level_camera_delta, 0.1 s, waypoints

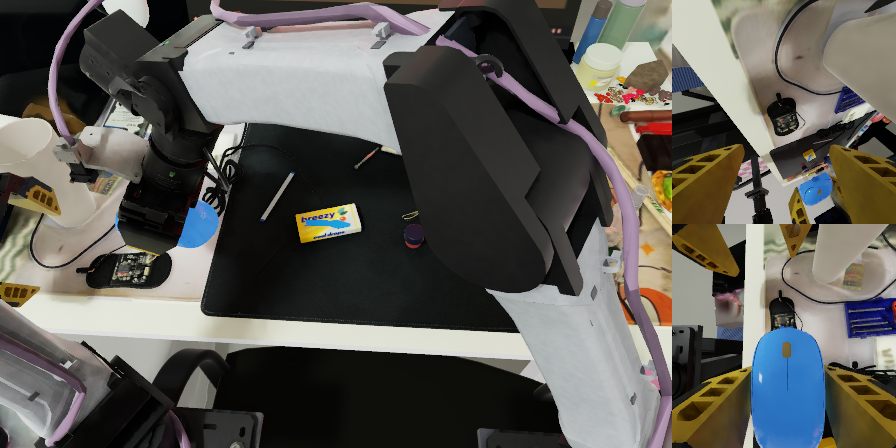R -228 432 324, -51 86 1, 6 2 100, 58. L -368 453 297, 38 88 28, 14 -35 93, 86. Camera 544, -3 81 58, 100 4 0

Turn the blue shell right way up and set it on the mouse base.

R502506495500499492494 L500500500501500500499
